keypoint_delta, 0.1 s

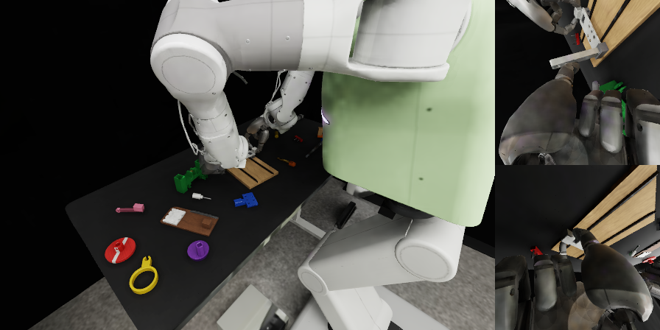R 32 521 867, -3 100 0, 63 2 -78, 28, tips -46 -77 197, -43 -113 197, -24 -79 96, -4 -83 91, 16 -88 80. L -101 457 709, 31 56 77, -81 58 -9, 48, tips -48 67 199, -48 125 199, -25 76 99, -5 79 94, 14 82 85. Camera 564, 0 57 82, 100 0 0

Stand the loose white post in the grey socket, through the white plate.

R503493502497501505505501495t499501500i499498501 L500500500504497501496502500t500500500i500500500
